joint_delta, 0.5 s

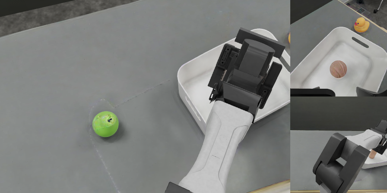R joints -64 101 80 -24 0 0, 416 206 136, 64 32 -69, 44 -90 -1, 74. Camera -1 26 968, 26 32 -91, 78 -63 0

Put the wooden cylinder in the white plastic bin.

R501480512494502500501
